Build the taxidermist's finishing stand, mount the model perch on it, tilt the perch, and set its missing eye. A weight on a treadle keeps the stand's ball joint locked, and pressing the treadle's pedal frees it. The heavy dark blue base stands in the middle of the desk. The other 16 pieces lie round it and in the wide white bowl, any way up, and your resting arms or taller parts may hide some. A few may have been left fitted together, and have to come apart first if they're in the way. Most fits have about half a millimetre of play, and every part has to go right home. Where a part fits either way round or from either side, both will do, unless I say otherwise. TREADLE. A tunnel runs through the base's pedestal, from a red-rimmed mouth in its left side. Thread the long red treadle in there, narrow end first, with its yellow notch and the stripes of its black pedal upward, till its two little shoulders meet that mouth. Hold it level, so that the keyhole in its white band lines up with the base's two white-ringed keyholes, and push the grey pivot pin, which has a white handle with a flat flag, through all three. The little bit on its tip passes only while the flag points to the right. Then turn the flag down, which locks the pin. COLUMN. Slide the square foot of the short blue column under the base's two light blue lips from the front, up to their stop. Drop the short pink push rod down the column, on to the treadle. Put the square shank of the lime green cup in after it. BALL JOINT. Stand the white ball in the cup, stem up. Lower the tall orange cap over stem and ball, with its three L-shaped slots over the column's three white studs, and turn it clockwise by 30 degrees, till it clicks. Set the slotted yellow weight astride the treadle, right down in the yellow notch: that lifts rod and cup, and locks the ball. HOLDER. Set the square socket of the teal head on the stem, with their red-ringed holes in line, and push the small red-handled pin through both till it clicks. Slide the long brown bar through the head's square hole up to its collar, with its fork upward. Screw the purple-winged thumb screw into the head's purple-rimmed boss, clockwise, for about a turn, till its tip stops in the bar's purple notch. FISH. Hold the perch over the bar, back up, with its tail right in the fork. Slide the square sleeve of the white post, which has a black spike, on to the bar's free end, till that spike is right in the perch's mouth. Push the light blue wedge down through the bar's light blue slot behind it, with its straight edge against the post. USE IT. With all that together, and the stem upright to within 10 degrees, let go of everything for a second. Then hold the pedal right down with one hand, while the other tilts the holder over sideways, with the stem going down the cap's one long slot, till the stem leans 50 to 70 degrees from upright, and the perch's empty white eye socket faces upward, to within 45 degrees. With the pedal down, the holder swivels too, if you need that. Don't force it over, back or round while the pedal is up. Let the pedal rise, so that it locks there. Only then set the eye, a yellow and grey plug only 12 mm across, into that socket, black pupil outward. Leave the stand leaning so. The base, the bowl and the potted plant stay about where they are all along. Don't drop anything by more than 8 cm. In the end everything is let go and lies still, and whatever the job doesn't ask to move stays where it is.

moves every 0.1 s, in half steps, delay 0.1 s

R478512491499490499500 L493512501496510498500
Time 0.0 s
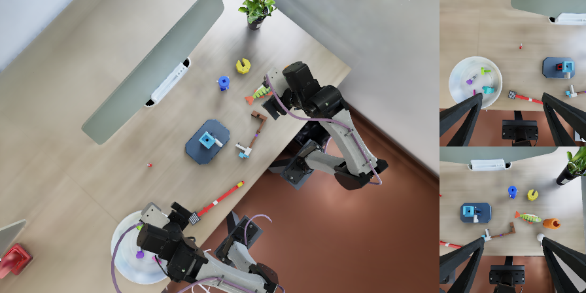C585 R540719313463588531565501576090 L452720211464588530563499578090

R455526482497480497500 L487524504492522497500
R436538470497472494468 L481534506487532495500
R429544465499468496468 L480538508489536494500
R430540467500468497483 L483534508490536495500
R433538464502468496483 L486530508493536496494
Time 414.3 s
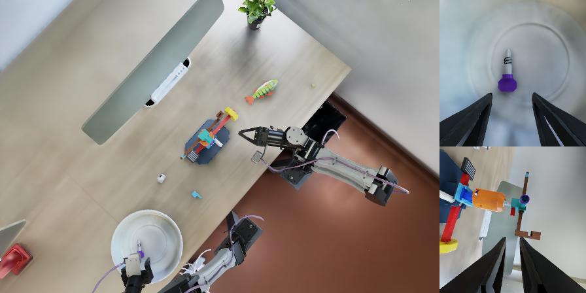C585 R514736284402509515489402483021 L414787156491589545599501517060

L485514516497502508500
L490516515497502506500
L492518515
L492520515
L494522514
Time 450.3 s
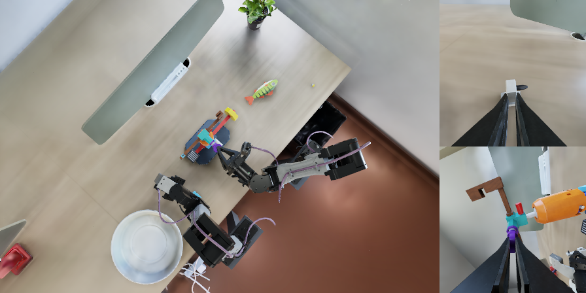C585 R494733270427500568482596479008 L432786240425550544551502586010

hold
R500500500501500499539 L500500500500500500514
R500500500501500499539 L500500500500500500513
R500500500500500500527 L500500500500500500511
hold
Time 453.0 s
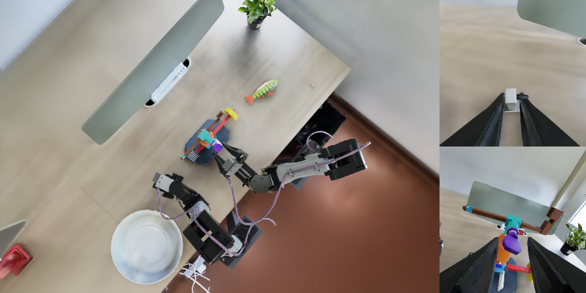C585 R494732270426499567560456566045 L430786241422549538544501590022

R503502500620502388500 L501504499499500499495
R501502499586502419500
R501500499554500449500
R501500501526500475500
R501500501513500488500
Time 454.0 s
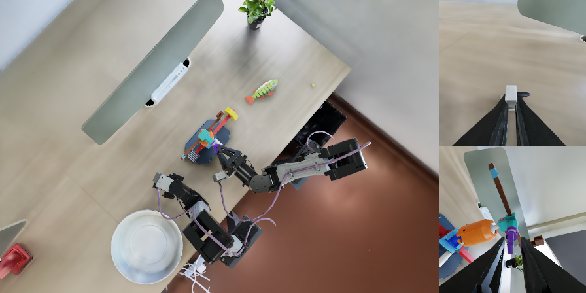C585 R494733270426500567519404521016 L431787241422550538544501590009

R501500501499500501493 L500498500501500501492
R501500499499500501493 L500496500501500501492
R501500499499500501493
R501500501
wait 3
R500498500463500534493
R500498500430500566493
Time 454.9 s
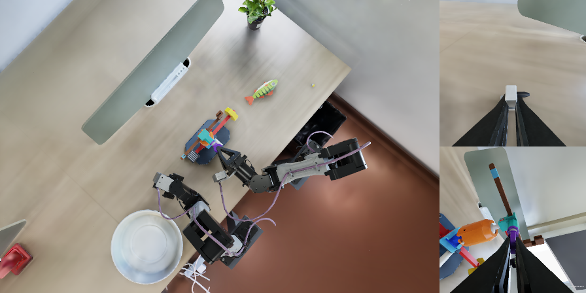C585 R494733270426500567520405523008 L430787241422550538544501590009

R500498503401500590493
R500496503386498604493
R500496503379498611493
R499496501376498616493
R500496503374500617493
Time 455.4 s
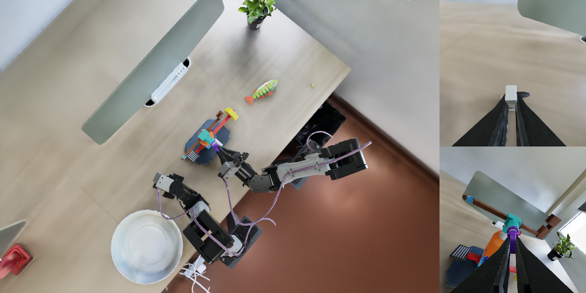C585 R494733270426500567560455566008 L431787240422550538544501590009

R498496504373500619493
R498496504390498602493
R497496503406498587493
R499496501421498574493
R499496501428500567493
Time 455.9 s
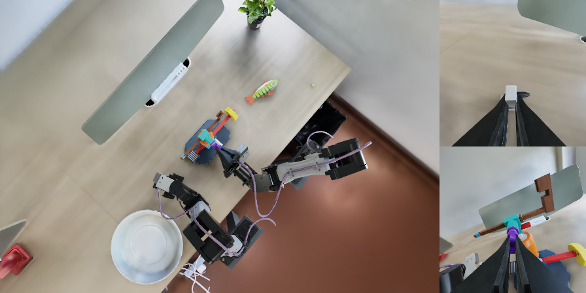C585 R494733270426500567561542567008 L431787240422550538544501590009

R500500500500500500493
R500500500500500500493
R500500500504500496493
hold
hold
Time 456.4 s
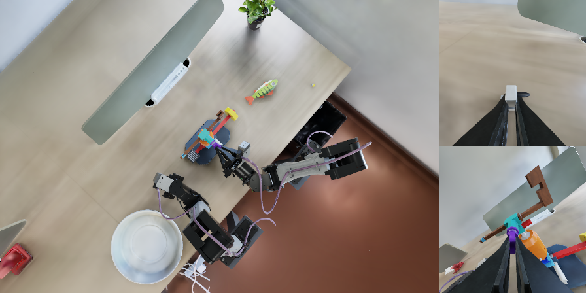C585 R494733271426500568556556561008 L431787240422550538544501590009

R501500501500502500525
R501500501500502500525
R501500501501502499519
hold
hold
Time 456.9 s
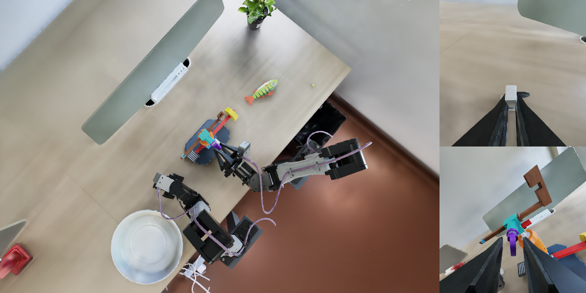C585 R494733271427500568556556561031 L431787240422550538544501590010

hold
hold
hold
hold
hold
R518496484499500501513
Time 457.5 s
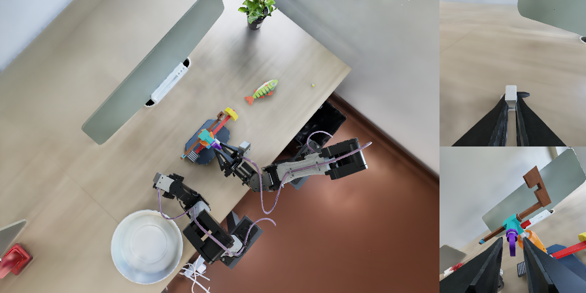C585 R494733271427500568557556561031 L431787240422550538544501590010

R535492467496502504513
R545458475493508496521
R544434497491518484514
R544414547488528473524
R545416578488530464517
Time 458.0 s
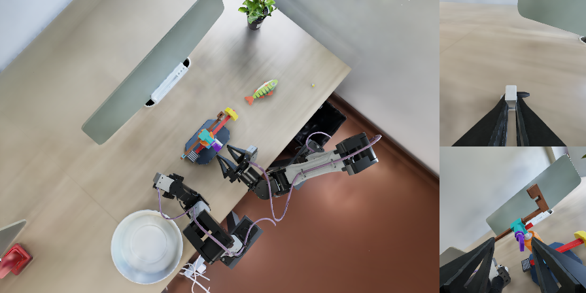C585 R499721267429501570557560556061 L431787241422550538544501590010

R546466594492528453509
R546502599492528447500
R540520586489522450500
R537526578482520454500
R534528578477520458500
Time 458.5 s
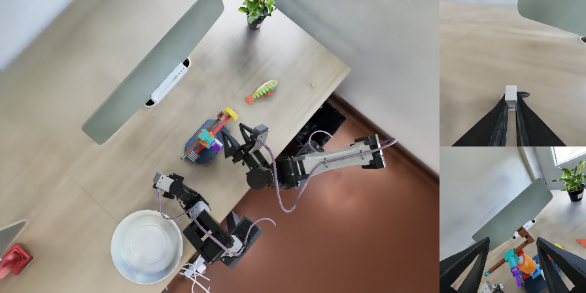C585 R506705284446517582575555538073 L431787241422550538544501590010

R528530565479516465500
R532534563474518469500
R535534566471522472500
R529530555474518478500
R536534554472522479500
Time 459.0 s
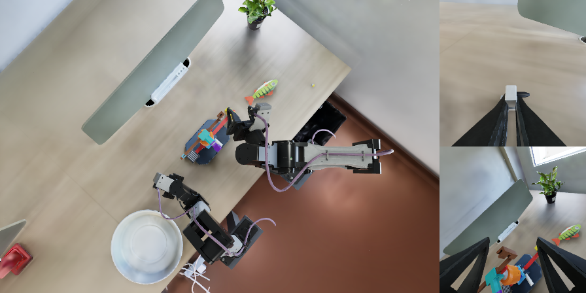C585 R511705300464535587587546518073 L431787241422550538544501590010

R543538555467524479500
R532532544474520484500
R540540545469524485500
R544550544467526485500
R544562552462532486500
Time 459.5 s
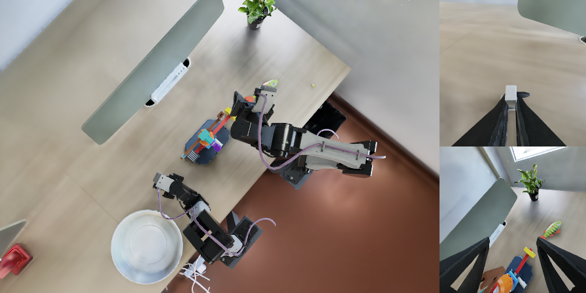C585 R518708311481550585592539498073 L431787241422550538544501590010

R548574557462538486500
R533562529469526490500
R526568522471524492500
R525572523473526495500
R522570529473526495500
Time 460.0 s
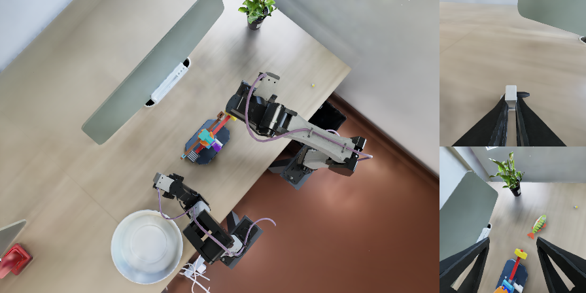C585 R524719322501566575591531472073 L431787241422550538544501590010

R520582530476528495500
R515588525477526496500
R513594523477526496500
R514580515482520495500
R514586515485520495500
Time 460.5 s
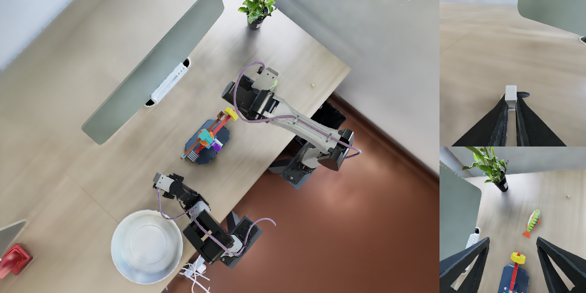C585 R526732328513573567587525456073 L431787241422550538544501590010

R514590512486520497500
R516602515483524497500
R514586512486520497500
R517586509486520497500
R522588506486520497500
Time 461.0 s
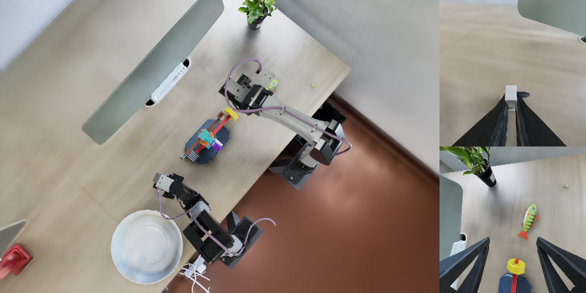C585 R528747331521578559582520446073 L431787241422550538544501590010

R529602508485524495500
R527588505486520494500
R528588501487520495500
R531588498487522495500
R538596500485524495500
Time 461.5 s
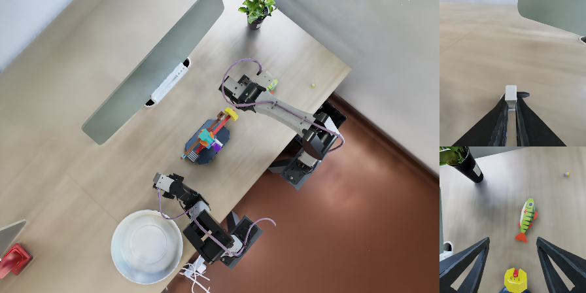C585 R531761333527580553576516437073 L431787241422550538544501590010

R535586497486520494500
R534574498487516495500
R531562498492514497500
R531560498492512497500
R531558495492512494500
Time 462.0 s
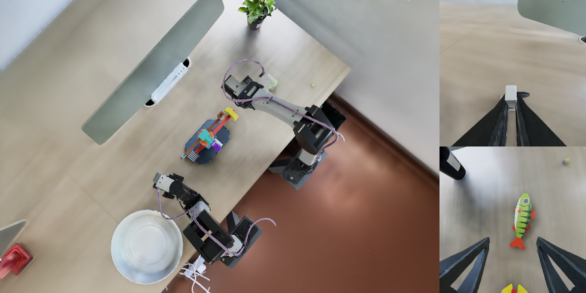C585 R534771335531582548571513430073 L431787241422550538544501590010

R528552495492510494500
R526546492492508494500
R527542491492508494500
R527540491490508493500
R527540491490508493500
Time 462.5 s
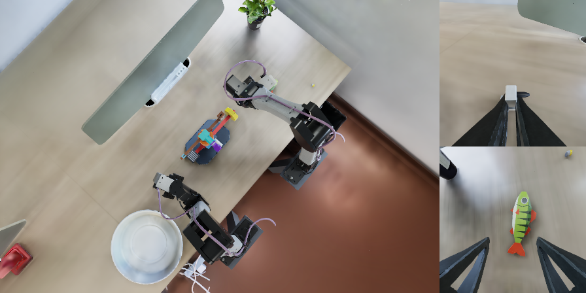C585 R536776336532582546569513428073 L431787241422550538544501590010

R529542490490508493500
R529536487490506493500
R526530487490506493500
R523526487490506493500
R523524487490506493500
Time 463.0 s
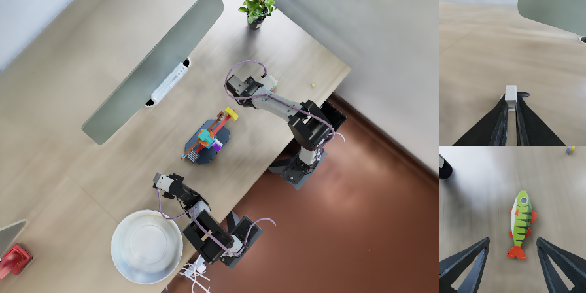C585 R537779337533583546568513427073 L431787241422550538544501590010

R522524485490504493500
R522524485490504493500
R522520485490504493500
R516514488493504493500
R510506490496502496500
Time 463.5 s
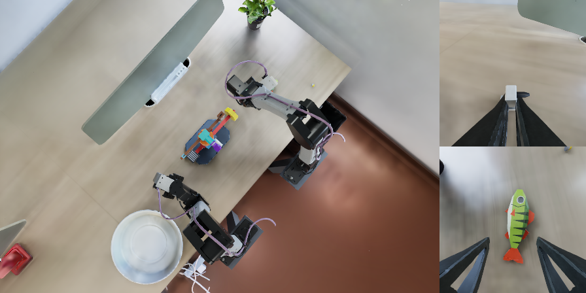C585 R539781336535583543567510426073 L431787241422550538544501590010

R507502493
R504500496
hold
hold
hold
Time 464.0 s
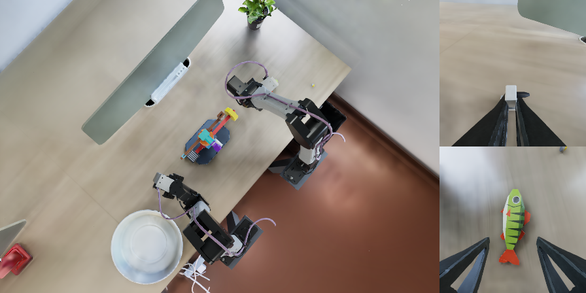C585 R540782335537583541566507426073 L431787241422550538544501590010

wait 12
R503514506500500500494
R505528509497498500494
R507538510
R504534513
R501534513
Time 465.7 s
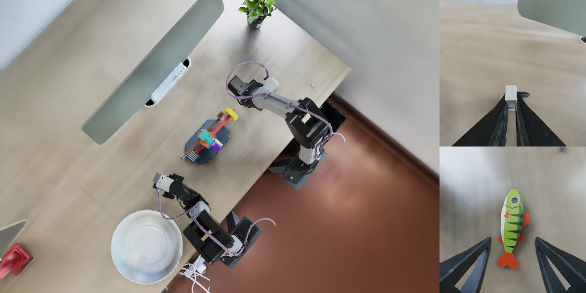C585 R542785336537583541566507425068 L431787241422550538544501590010

R500532514
R502532514
R501528510
R501528510
R501528510
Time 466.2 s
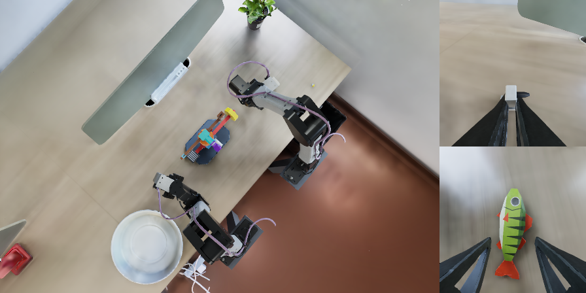C585 R542787337537583541566507425068 L431787241422550538544501590010

R504530510
R504530510
R501524507
R497520506
R498516504
